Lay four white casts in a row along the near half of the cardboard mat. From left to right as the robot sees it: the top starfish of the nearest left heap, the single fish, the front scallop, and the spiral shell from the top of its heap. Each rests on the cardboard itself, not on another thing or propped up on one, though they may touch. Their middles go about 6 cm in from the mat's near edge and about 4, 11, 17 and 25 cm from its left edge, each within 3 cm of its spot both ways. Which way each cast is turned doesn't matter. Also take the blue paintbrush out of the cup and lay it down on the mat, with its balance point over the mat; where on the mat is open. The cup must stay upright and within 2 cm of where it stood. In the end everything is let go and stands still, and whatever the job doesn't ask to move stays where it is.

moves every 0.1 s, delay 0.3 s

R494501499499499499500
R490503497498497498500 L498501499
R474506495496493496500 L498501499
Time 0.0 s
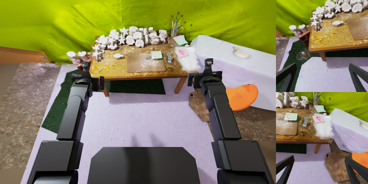C560 R580631355514551585598482495099e581609236 L438635354491555583599516501099e431610237

R461509492495490495500
R445512488493486494500 L497503494497501500500
R436516484491483493500 L495505489495502500500
R431515484491482492494 L488506477491504501500
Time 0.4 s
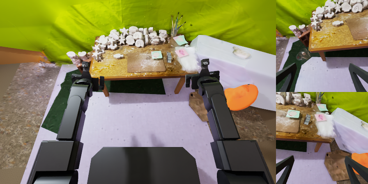C560 R575632354512553584597478500099e581609237 L438635354491555583599516501099e431610237

R432514485491482491494 L480511463486506501500
R431514485490482492494 L471515449480508502500
R432514486491482492500 L467515444477509503500
R432512490492482492495 L465514442477510503495
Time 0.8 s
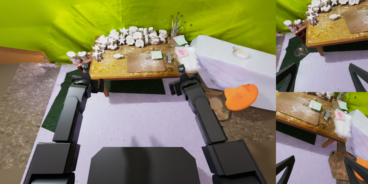C560 R552638348501563578591468525095e577610238 L438638348496564577599514493099e427608234

R434515489490482491500 L466515441476510502495
R435518487490483491500 L465517441475510503495
R437517488491483491500 L466517442475510503500
R445516488491486492500 L470516450479508502500
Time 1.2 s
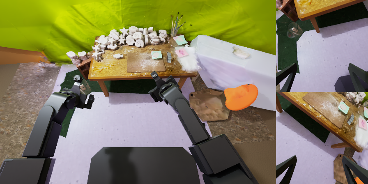C560 R525644343490573567578463551089e571610243 L428646325506587550596509474096e413603224

R455514491493488493500 L472516456482506502500
R470510494495492495495e489495520 L481513467486504501500
R482508497497495496495e495495517 L486509478491502501500
R493505499498497497500 L493506488496501500500e488489500
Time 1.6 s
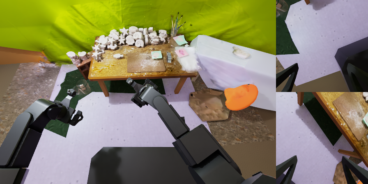C560 R502649338485582555561463570088e562610252 L418651305509598519591500459092e401595219

R500505499 L495504492e490491500
R500503499 L495504492497501502500
R500503500 L498503495
R500502500 L499504495
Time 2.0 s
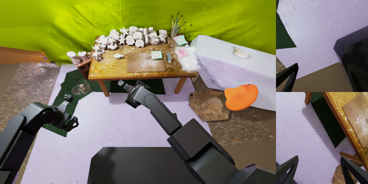C560 R495651337485584552555464575082e559608257 L414653299509599511590496456092e397591218

R500502500 L499503496
L498503496
L498502497
L498501498
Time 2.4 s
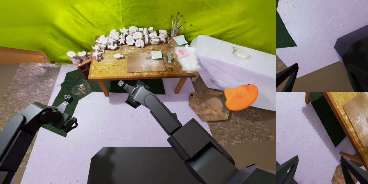C560 R495651336486585551555464575082e559608257 L414653298509599510590496456092e395590218

hold
hold
B505500499
B510500499
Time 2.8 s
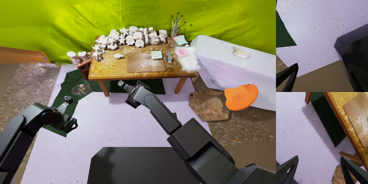C560 R495651337486585551554464576082e559608257 L414654297508599509590496456092e395590218

B515500500
B519500500
B520500500
B520500500
B520499500
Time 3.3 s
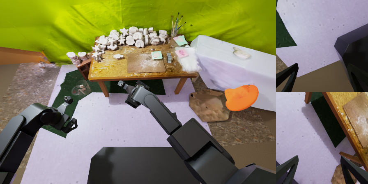C560 R499646331486585551555464575082e561603252 L416649293508599508589496455092e398585213

B520499500
B520499500
B520499500
B520499500
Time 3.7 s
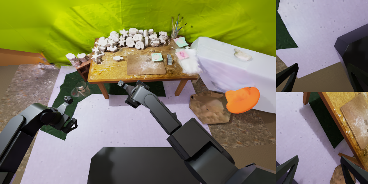C560 R497649334486585551555464576082e561606254 L415652294508599508590496456092e397588215

B520499500
B520499500
B520499500
B520499500
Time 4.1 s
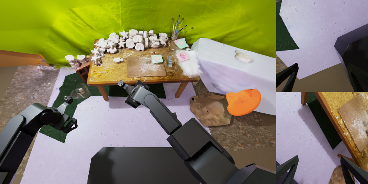C560 R493644332486585551555464575082e556601252 L412647293508599508590496456092e393583213

B521499500
B521499500
B521499500
B520499500
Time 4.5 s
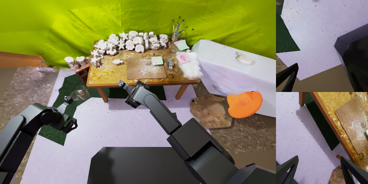C560 R496649332486585551554464576082e559606253 L414652293508599508590496456092e396588213

B520499500
B520499500
B520498500
B520498500
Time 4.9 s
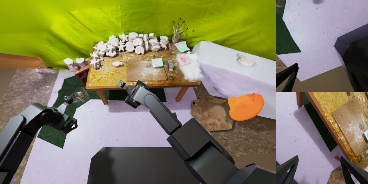C560 R496652335485585551554464576082e560609256 L415655295508599509590496457092e397591215

B520498500
B520499500
B520499500
B520499500
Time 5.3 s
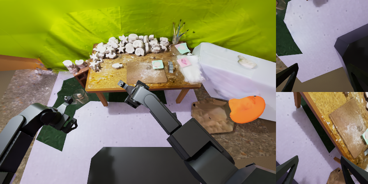C559 R496646335485585551554464576082e559603256 L414649296508599509590496456092e396584216

B520499500
B520499500
B521498500
B521498500
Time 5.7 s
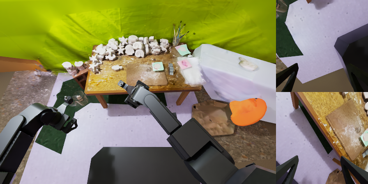C560 R497648331485585551554464576082e561605253 L415651291508599509590496457092e398587212

B521498500
B520498500
B520499500
B520499500
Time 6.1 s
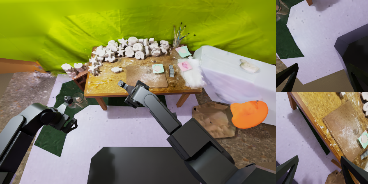C559 R496648335485585551554464576082e560605256 L415651295508599509590496457092e397587215

B520499500
B520499500
B520499500
B520499500
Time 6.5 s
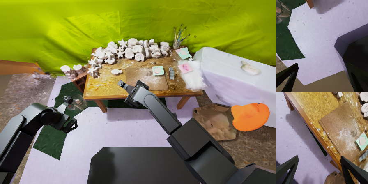C560 R494646331486585551555464576082e558603252 L413649292508599508590496456092e394585213

B520498500
B520498500
B520498500
B521499500
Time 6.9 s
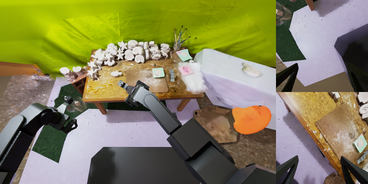C560 R495650332485585551554464576082e559607253 L414653292508599509590496457092e396589212

B521499500
B521499500
B520499500
B520499500
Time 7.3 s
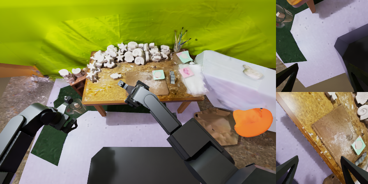C560 R496647333486585551555464575082e559604253 L414650295508599508589496455092e395586215

B520499500
B520498500
B520498500
B520498500
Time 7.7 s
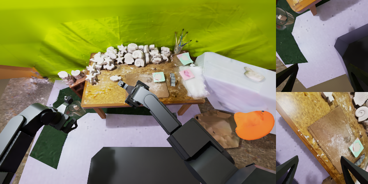C560 R491650334486585551554464576082e555607255 L410653295508599508590496456092e392589215

B520498500
B520499500
B520499500
B520499500
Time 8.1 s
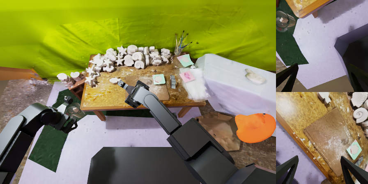C560 R495649334486585551554464576082e559606255 L414652295508599508590496456092e396587215

B520499500
B521499500
B521499500
B521498500
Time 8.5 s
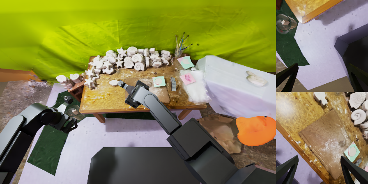C560 R497647332485585551554464576082e560604254 L415650293508599509590496457092e397586213

B520498500
B520498500
B520498500
B520499500
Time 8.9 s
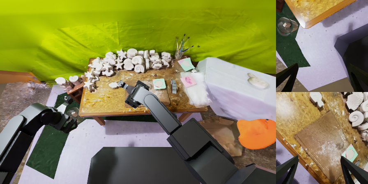C560 R496650333485585551554464576082e559607254 L414653293508599509590496456092e396589213

B520499500
B520499500
B520499500
B520499500
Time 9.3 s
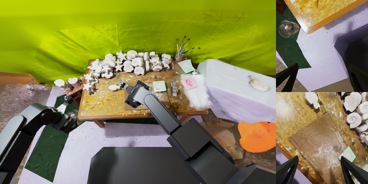C560 R496648332485585551554464576082e560605253 L415651292508599509590496457092e397587212

B520499500
B521498500
B521498500
B521498500
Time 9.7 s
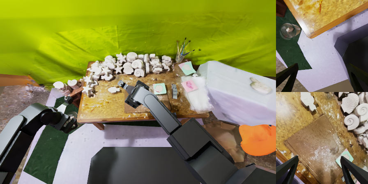C560 R497647333486585551554464576082e560604254 L415650294508599508590496456092e397586214

B520498500
B520499500
B520499500
B520499500
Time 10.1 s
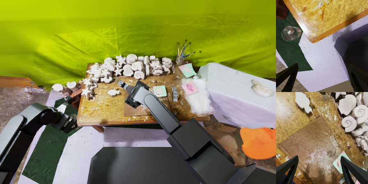C560 R495648332485585551554464576082e560605253 L414651292508599509590496457092e397587212

B520499500
B520499500
B520499500
B520498500
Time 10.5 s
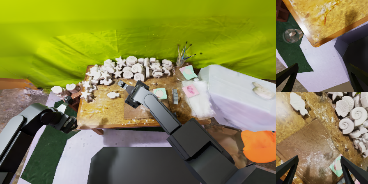C560 R497649333485585551554464576082e560606254 L415652293508599508590496456092e397588214

B520498500
B520498500
B520498500
B520499500
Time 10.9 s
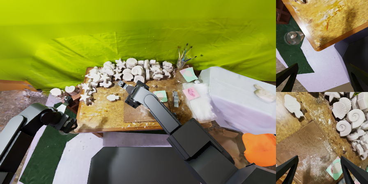C560 R495648334485585551554464576082e559605256 L414651294508599509590496457092e396587215

B520499500
B521499500
B521499500
B521499500
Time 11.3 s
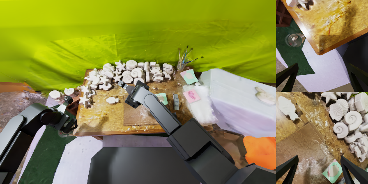C560 R503650332485585551554464576082e567606253 L422652292508599509590496457092e404588213

B520499500
B520498500
B520498500
B520498500
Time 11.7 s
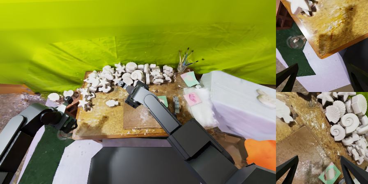C560 R495648334485585551554464576082e559605255 L414651294508599509590496457092e396586214

B520498500
B520499500
B520499500
B520499500
